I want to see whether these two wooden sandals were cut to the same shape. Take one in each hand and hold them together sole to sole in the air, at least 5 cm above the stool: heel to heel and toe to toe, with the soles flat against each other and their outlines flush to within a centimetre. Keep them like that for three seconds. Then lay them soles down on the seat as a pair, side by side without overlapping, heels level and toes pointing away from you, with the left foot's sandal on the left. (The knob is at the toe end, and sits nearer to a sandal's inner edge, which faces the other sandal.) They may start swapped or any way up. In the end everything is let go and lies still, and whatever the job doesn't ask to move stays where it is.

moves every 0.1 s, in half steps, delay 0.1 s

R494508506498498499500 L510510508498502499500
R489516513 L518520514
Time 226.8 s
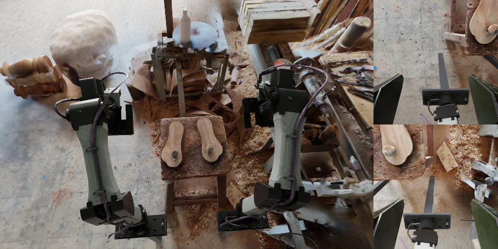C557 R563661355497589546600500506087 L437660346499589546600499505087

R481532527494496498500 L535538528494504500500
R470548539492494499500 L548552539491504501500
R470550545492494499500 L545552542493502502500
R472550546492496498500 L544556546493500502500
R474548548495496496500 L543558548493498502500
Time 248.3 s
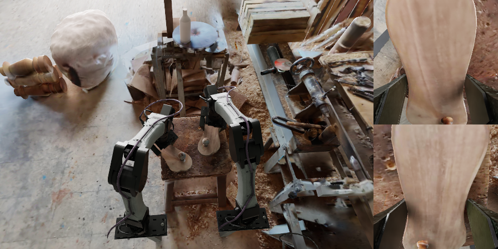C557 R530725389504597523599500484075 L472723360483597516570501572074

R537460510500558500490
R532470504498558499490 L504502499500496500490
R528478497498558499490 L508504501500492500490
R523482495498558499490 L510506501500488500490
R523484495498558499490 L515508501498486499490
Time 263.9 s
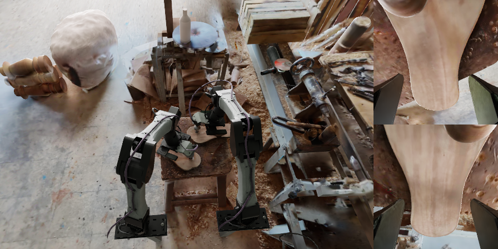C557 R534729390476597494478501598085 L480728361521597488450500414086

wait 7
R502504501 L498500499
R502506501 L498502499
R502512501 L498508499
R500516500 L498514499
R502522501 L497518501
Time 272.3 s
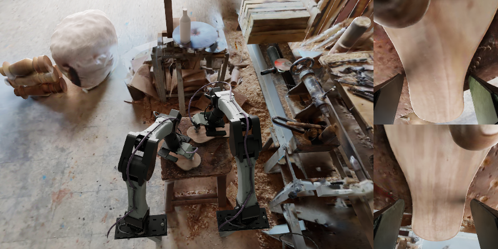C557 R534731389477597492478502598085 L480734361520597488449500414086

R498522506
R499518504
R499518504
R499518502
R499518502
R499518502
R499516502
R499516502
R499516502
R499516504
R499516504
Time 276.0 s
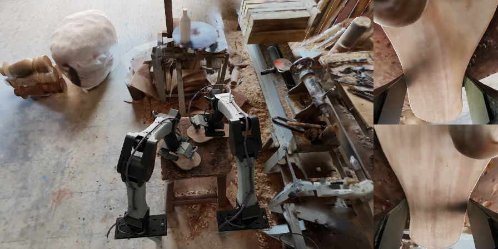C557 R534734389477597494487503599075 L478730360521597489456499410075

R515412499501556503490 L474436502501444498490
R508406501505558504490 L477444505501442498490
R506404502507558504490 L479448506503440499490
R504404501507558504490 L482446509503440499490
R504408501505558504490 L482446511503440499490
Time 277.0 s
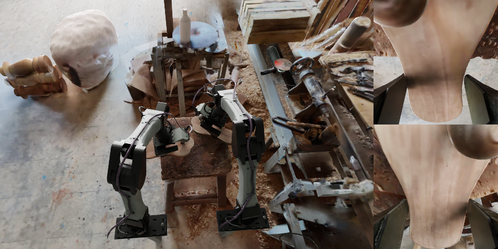C557 R535725386476597501547510588075 L469720359522597501520496402075

R496406499503552511490 L493444523501442492490
R493408496501550515490 L497444522497442489490
R487406494499546521490 L503446522492444485490
R482406492498544525490 L508452520488444479490
R475404492499542529490 L515458518485446476490
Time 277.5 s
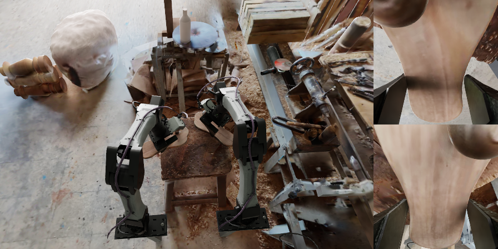C557 R534721384475597502566515574075 L467713362523597507547495412075

R471404491498540531490 L519470513479446474490
R470402488498540533490 L520472511477446474490
R470402488498540533490 L522470511478446472490
R468402489498540533490 L523466514480446472490
R468404487498540533490 L522466516480446470490
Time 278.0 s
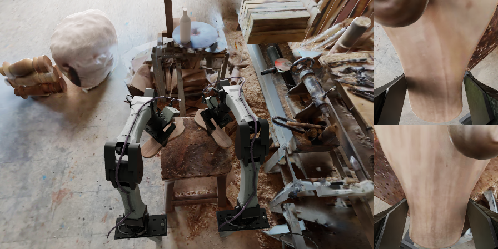C557 R530716382465594502578528556075 L468708365531595507570481431075

R465410484499538535490 L528470518482450467490
R464418482498534537490 L530474516483450463490
R462428481500532540490 L537480516486452460490
R458434488503530541490 L542482520489454456490
R456436492505528542490 L543484523492456455490
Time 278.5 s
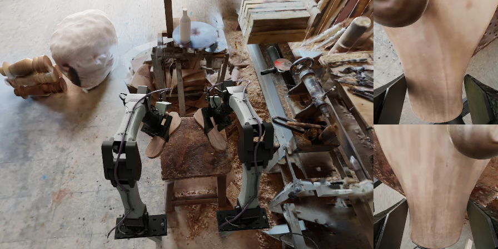C557 R525711376453588503583544535075 L470705366544589508583462459075

R454434498509528543490 L544482525496456454490
R454432504512528546490 L543476529500454454490
R454430504512528546490 L544466531504454451490
R455428508512526546490 L543452535508456450490
R455426510513524549490 L544444540512460449490
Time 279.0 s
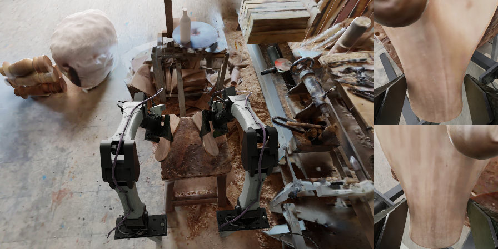C557 R520711372441580507580557521075 L475709365557581512582445485075

R455422515514520555490 L543442542514468446490
R459420516514514559490 L542440539515476442490
R459414522515510564490 L541436537516486438490
R462410521515506568490 L540432532519492435490
R460406519517504571490 L541426530522496433490
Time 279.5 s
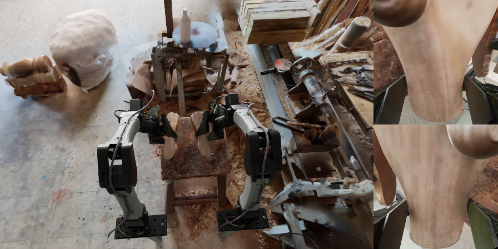C557 R514710371425565512566574509075 L480708367572565523567426501075

R463402517517502571490 L540424526522498432490
R465402516519500569490 L538424525524500434490
R467402517521498570490 L534424524526502435490
R470406515522498566490 L532424523527504437490
R474408517523496564490 L529428522528506440490
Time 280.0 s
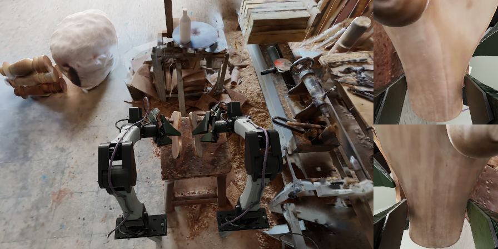C557 R508709371409539516540592502075 L487707368587539529540408504075

R478410516525494559490 L525432521528506446490
R480416515525492552490 L522440518528508452490
R487430508523490539490 L517450514525510464490
R489440501522490535490 L516460508523512468490
R489444496523488533490 L518462502523512470490
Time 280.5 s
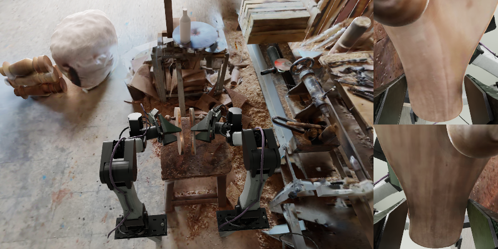C557 R505705374404514522515599501075 L490703371592514536515401501075

R489448494523488526490 L518466497523512476490
R490450491523488520490 L515466492523512482490
R494446487525490514490 L511462491523510489490
R497450489524492510490 L509468490521508494490
R499462489521492507490 L508478490518508497490
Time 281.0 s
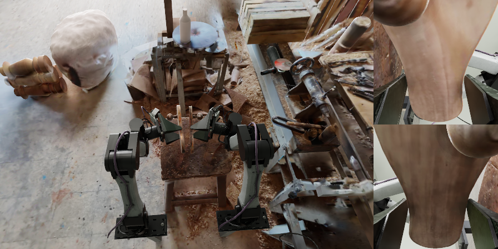C557 R503703374402501521502600503075 L491701372594501535502400498075

R499470491518494504490 L507486492513506498490
R499476491514494502490 L506490494513506498490
R500476494514494502490 L506490494511506499490
R500476494514496502490 L506492494511506499490
R500476494514496502490 L506494494511506499490
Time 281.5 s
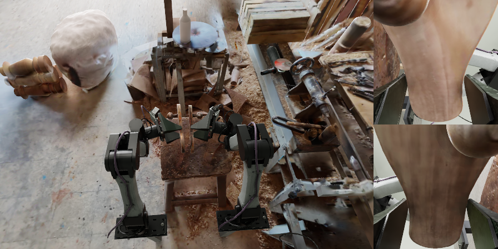C557 R503702374402500520501600505075 L491700372594500534501400495075

R500478494515496501490 L506494496511504499490
R499478496515496501490 L506494496511504499490
R499478496514496502490 L506494496511504499490
R499478496514496502490 L506494496511504499490
R499478496515496501490 L506496496511504499490
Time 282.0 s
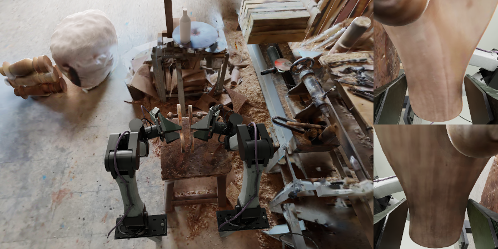C557 R503701374402499520500600505075 L491700372594500534501400495075

R499478496515496501490 L506496496511504499490
R499478496515496501490 L506496496511504499490
R499478496515496501490 L506496496511504499490
R499478496515496501490 L506496496508504501490
R499478496515496501490 L506498496508504501490
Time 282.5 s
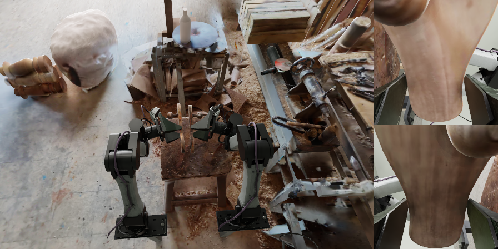C557 R503701374402499520500600505075 L491699372594499534501400495075

R497480495514496502490 L506498496508504501490
R497482495512496502490 L508500496508504501490
R495486496512496502490 L510502495508506501490
R492492498510496503490 L512506496508506501490
R492496499508496502490 L514510496506506500490
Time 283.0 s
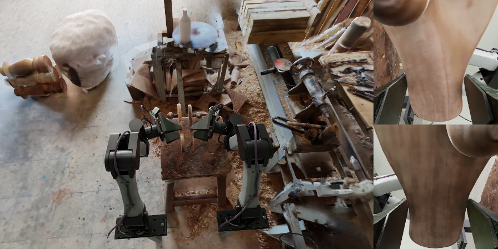C557 R502701373402499519500600508075 L492699372594499533501400495075

R490500499506496502490 L514512496506506500490
R491502501506496502490 L513512498508504501490
R491500503505496504490 L513508500511504499490
R492498504507498504490 L513506500511504499490
R494494506508498502490 L510504501513502500490
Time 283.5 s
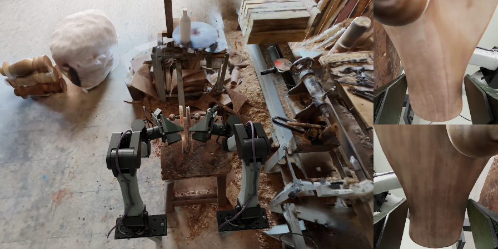C557 R501704372401498517499600507075 L493702371595500532501400498075

R496488507510498503490 L510498501513502500490
R495488509510500503490 L510496503515502501490
R495488509510500503490 L510498503515502501490
R495490509508500502490 L508498502515502501490
R494488511508500502490 L508498502515502501490
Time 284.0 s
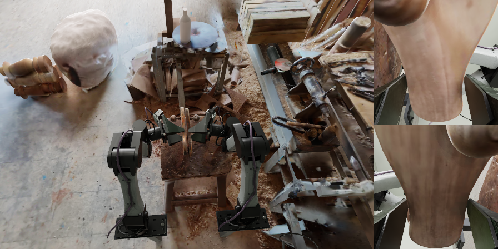C557 R500705371401498516499600507075 L494703371595500531501400498075

R496488511508500502490 L507498504515502501490
R497488510508500502490 L507498504515502501490
R498486512508500502490 L505498504515500501490
R498486512510500501490 L505496504515500501490
R498486512508500501490 L505496504515500501490
R498486512508500502490 L505496504515500501490
R498486512508500502490 L505496504515500501490
R498486512508500502490 L505496504515500501490
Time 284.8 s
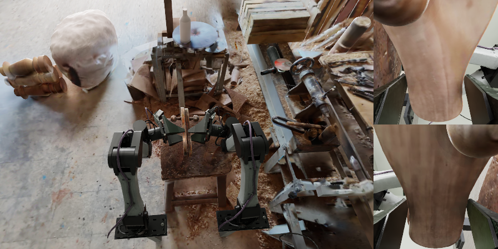C557 R500705371401498515499600506075 L495704371595500530501400499075

R498486512510502501490 L505496504515500501490
R498486512510502501490 L503496505513500500490
R498486512508500502490 L500494506511500499490
R498486512508500502490 L500492506509498499490
R498484512508500502490 L500492506506498500490
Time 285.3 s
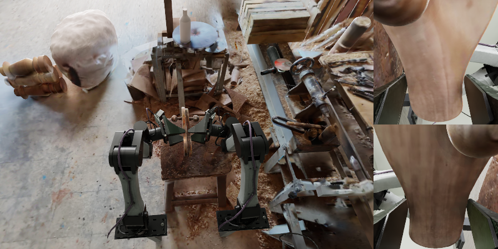C557 R500705371401498515499600506075 L495704370596499530501400494075

R498484512510500501490 L500490506
R498484512510500501490 L500492506
R498484512510500503490 L500492506
R498484512508502502490 L500492506
R498484512510502503490 L500492506
R498486512508500501490 L500492506
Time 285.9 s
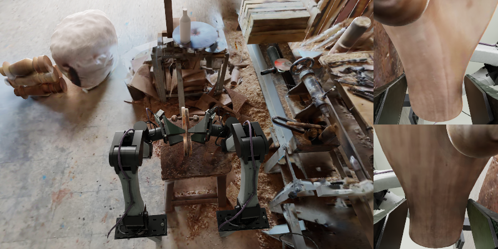C557 R500705371401498515499600506075 L495704370596499530501400494075

R498486512508500501490 L500492506
R498486512508500502490 L500492506
R498486512508500502490 L499492504
R498486512508500502490 L499492504
R498486512508500501490 L499492504
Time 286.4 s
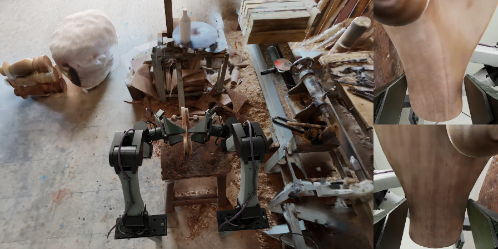C557 R500705371401498515499600507075 L495704371595499530501400494075

R498484512508500501490 L499492504
R498484512508502502490 L499492504
R498484512508502502490 L499492504
R498484512508502502490 L499492504
R498486512508500501490 L499492504
R498486512508500501490 L499494502
R498486512508500502490 L499494502
R498486512508500502490 L500496500
R498484512508500502490 L500496500
R498482514510500501490 L500496500
R497480516512502502490 L500494500
R498478518512502502490 L500494500
R498476520514502502490 L500494500
R498474518514502502490 L500494500
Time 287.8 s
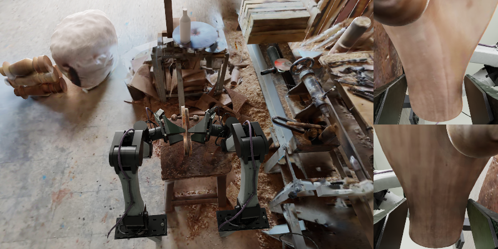C557 R500705371401498515499600507075 L495704371595499530501400493075

R499476516514502502490 L500492500
R498480514512500502490 L500494500
R498482512510500501490 L500494500
R499484510508500502490 L500494500
R499488508506500502490 L500496500
R500490506 L500496500
R498490506
R498490506
R500490506
R500490506
R498490506
R500490506
R500490506
R500490506
R500490506
R500490506
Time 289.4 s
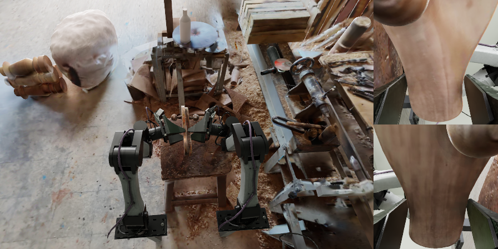C557 R500704372401497515498600508075 L495703371595499530501400492075

R500492506
R500494506
R498494506
R498494506
R500494506
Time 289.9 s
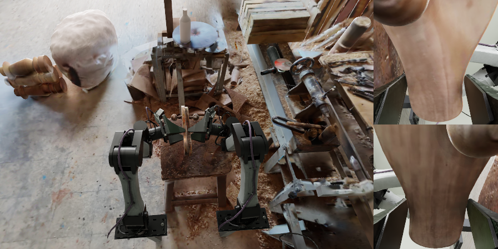C557 R499704372401496515498599510075 L495703371595499530501400492075

R500494506
R499494504
R499496504
R499496504
R501496504
R501496504
R499496504
R499496504
R499496504
R496496505 L502500501
R496496505
R494496504 L504500499
R494498504 L506500500
R494498504 L506500500
R494498504 L504500499
R494498504 L505500497
R494498504 L505500497
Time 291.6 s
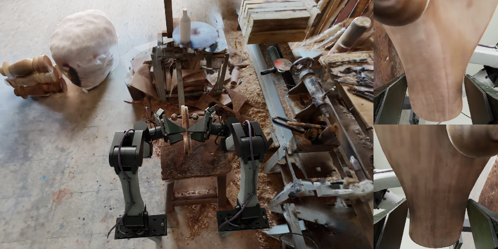C557 R499704372401496515498599510075 L496703372595499531501400492075

R494498504 L505500497
R494498504 L505502497
R497498503 L506502496
R497500503 L506502496
R497498503 L506502496
R497498503 L506502496
R497500503 L506502496
R497500503 L506502496
R497500503 L504502495
R497500503 L504502495
R497498503 L503502497
R497500503 L504502495
L504502495
R499500502 L504502495
L504502495
L501502496
L501502496
L501502496
L501502496
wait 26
R504500501 L498502499
R506500502 L494502498
R514500502499500497490 L488502498499502502490
R520500502500500494490 L480502498498502506490
R525498500500500487490 L474500502498500512490
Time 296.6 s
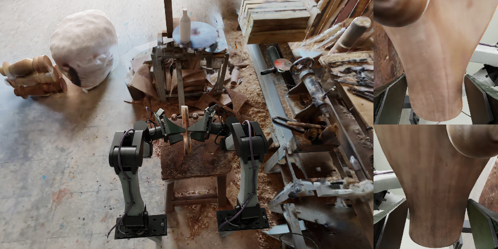C557 R499704373401497515498600509075 L496704371595499530502400492075

R532492498504498482490 L468494506501496517490
R537482495508496475490 L463490511501494523490
R539480492509494471490 L460494514499492527490
R542488488507494466490 L455504515495492534490
R544498481504494463490 L451514509491490539490
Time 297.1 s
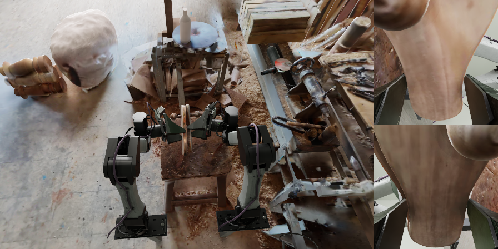C557 R500703376402511518513599511075 L495701370596509526513401489075

R547504471499492460490 L448522506487488546490
R549500466499492460490 L445526501485486552490
R550494462499492458490 L442528496484486556490
R550488462500492460490 L439526493485488558490
R549480468502492461490 L435522491487490559490
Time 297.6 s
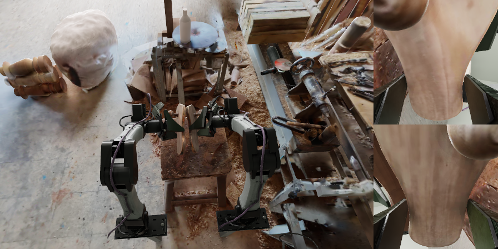C557 R506707377411541518544589512075 L491702371590534527538408489075

R545476471502492461490 L435518491489490559490
R528478473504494461490 L422514489489490558490
R513482475504494461490 L408512486490490556490
R486488472504494463490 L391508487489492551490
R471490478505496466490 L376506487491492547490
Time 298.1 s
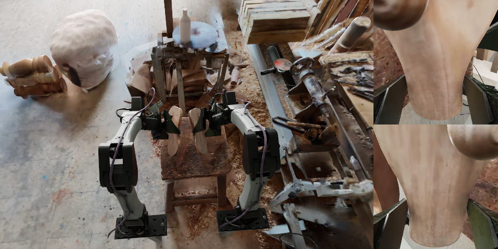C557 R511711375430569517571569513075 L482705371574562526566425491075

R478486484506498477490 L389504487492490537490
R477484493505502478490 L388510482490492537490
R475486498506506477490 L389512478488494536490
R477484499504506482490 L399506481490494530490
R470492496502506480490 L392508483489492532490
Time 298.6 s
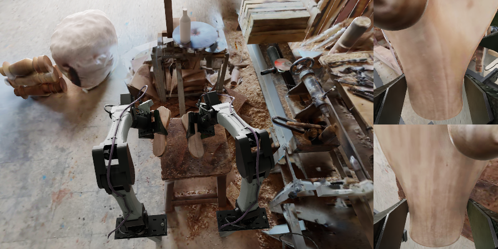C557 R503715373451585518587545521075 L465704370558577529581442490075

R472504495497508476490 L387514480487492534490
R478506497496508480490 L399514481486492531490
R474520496495508475490 L391516481485492533490
R477528493493508470490 L385522477484492535490
R483522494493508477490 L398524477482492528490
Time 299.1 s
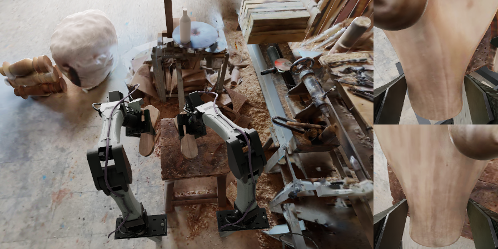C557 R497716373467592521593528522075 L452704370545584530589456489075

R485526495494508475490 L411526477482490530490
R489532494494510473490 L423528479481490532490
R493540496494510473490 L444528479482490534490
R494548492494510475490 L458528482484490535490
R501546492493510483490 L468524483486490531490
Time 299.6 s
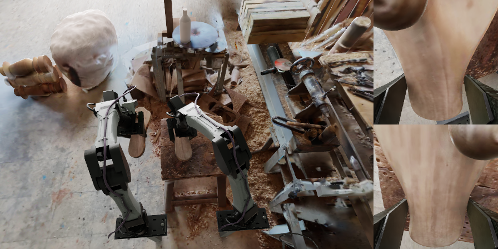C557 R490724372488596524597507523075 L442706369529592528596473491075

R506538496494510487490 L472522482486490523490
R509524499493510496490 L468516483488486517490
R504518501496508501490 L463514484489484513490
R500518500494508504490 L465512484490484511490
R498518499494506504490 L467512485491484510490
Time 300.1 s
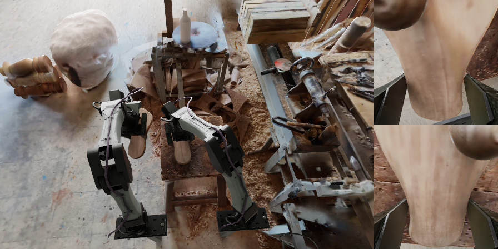C557 R490729372496597524598499522075 L443708369523594526597479489075

R499524497492506506490 L470512484491486508490
R499526497492506506490 L470510484491486508490
R498520499494506506490 L471510484491486508490
R497520501495506509490 L471510484491486508490
R496520501495506509490 L470510484491486508490
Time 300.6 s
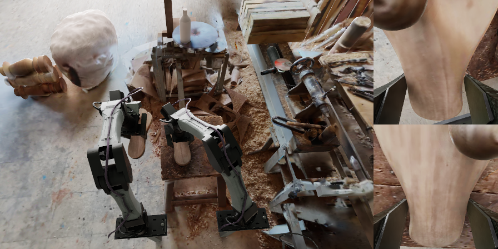C557 R490731371497597523598498521075 L443708369522594526597480490075

R497522501495506509490 L471510484491486508490
R499524497494504506490 L471510484491486508490
R501522496494504506490 L471510484491486508490
R502522494492504506490 L470510484491486508490
R504520495492504506490 L471510484491486508490
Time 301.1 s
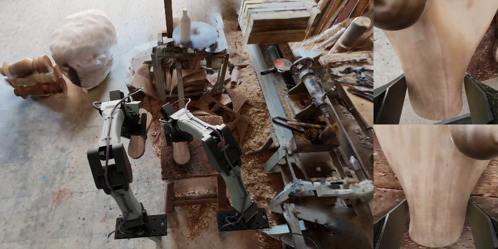C557 R489732372496597524598498521075 L442708368522594525597480490075

R506520496492506506490 L473508487492488506490
R504518495492506506490 L477506488494488506490
R504516495494506506490 L477506488494488504490
R504516495494504506490 L477506488494490504490
R506516496494504506490 L477506488494490504490
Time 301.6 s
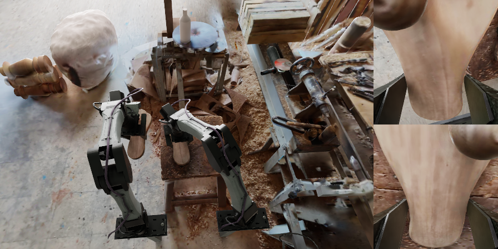C557 R489732372496597524598498521075 L442708368521595525598481491075

R506516496492504506490 L478504489494490504490
R506516494492504506490 L478504489494490504490
R506516494492504506490 L478504489494490504490
R506516494492504506490 L477504488494490504490
R506516494492504506490 L477504488494490504490
R506516494492504506490 L480504489494490504490
R506516494492504506490 L482504490495492503490
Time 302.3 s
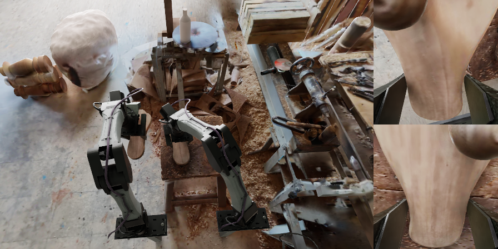C557 R488733372496597524598498521075 L442708368520595525598481492075

R502514492492504506490 L482504490495492503490
R500508494494502504490 L482504490495492503490
R501504498 L482504490495492503490
L482504490495492503490
R503504499 L482504490495492503490
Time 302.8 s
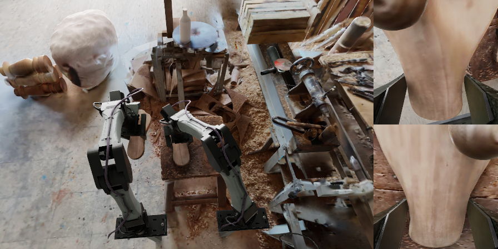C557 R488734371495597522598500521075 L441709368520595525598482493075

R502504501 L482504490495492503490
R503504499 L484504491495494503490
R503502499 L490504491496496501490
R503504499 L496502492
R503502499 L500502494
R503504499 L500502494
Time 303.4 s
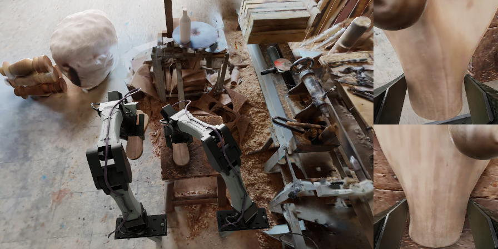C557 R488734371495597522598500521075 L439709368518595525598483496075

R504504499 L499502496
R503504499 L499502496
R503504499 L499502496
R503504499 L499502496
R503504499 L499502496
R503504499 L499502496
R503502499 L499502496
R503502499 L501502496
R503502499 L501502496
L501502496
R503496499 L501502496
R503490499 L501502496
R503490499497502501514 L501502496
R503490499497502501512
R503490499497502501511
R501490498
R499490497
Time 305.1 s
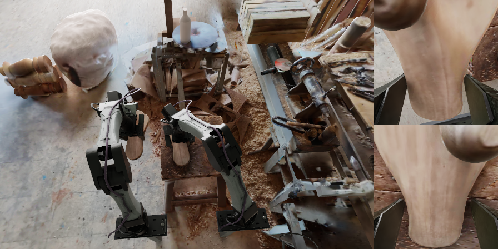C557 R489734371494598521598502519086 L439709367518595524598483496075

R499490497
R499478497
R499466497
R500436500
R500406500 L502502501
R501414498
R516406490 L510502501499500502490
R532398481 L518502502497500503490
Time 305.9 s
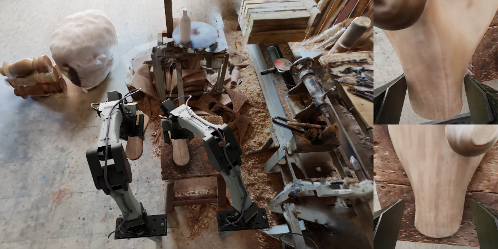C557 R488728373494597521598502519086 L439709367518595524598482496075

R535388484 L521502501
R544376487 L533500502496502505490
R553376486 L543500504496504507490
R561384480501494498500 L549500504496504507490
R575402478501492498500 L561500505498502508490
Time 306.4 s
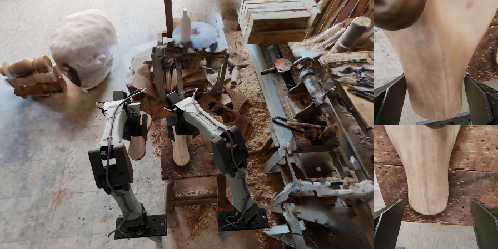C557 R494715372494598521599502516086 L444709367516596522599485496075

R584418475501490498500 L569500508498500508490
R589432472499490497500 L575500508499498508490
R597448469497490495500 L581500510499498508490
R597460469497488495500 L582500512501496509490
R597468467497488495500 L583500517503494509490
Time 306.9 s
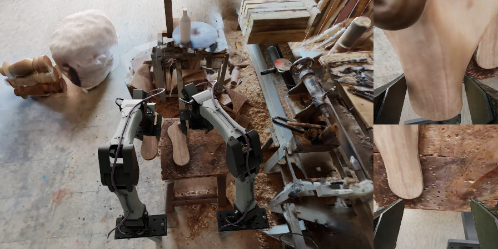C557 R510705372494597522599503514086 L459709367513597519599488493075

R571468471499488497500 L557498519504494508490
R568466474501488498500 L558498523504494508490
R571466475503486499500 L564496529506494508490
R585468471501486498500 L577494529508494509490
R568468478503488499500 L567494522506498506490
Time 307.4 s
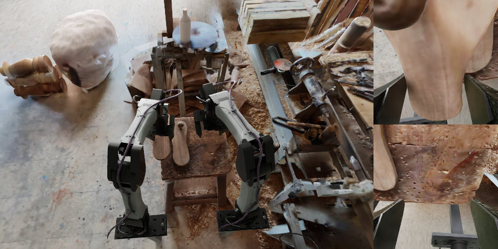C557 R526703369495598520599502514086 L472710367509598518599491494075

R566466479504488499500 L567494520504496506490
R569470476503486499500 L567494522504494508490
R580470474502486501500 L578496526505494510490
R564470479503488499500 L564498517504498508490
R564470477503488499500 L567498514504498508490
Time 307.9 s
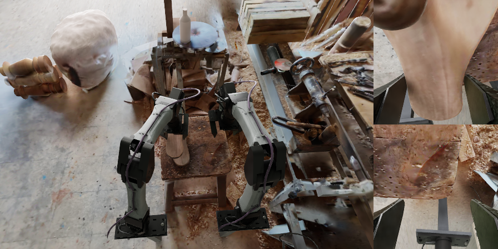C557 R544701369495598521599503513086 L489710369507598518600494493075

R566470473501486498500 L567496514503496509490
R577472471500486500500 L578496519505494510490
R562472470501488498500 L563496514504496508490
R552474469499486497500 L565506509502498507490
R546474469498484499500 L564514510501496509490
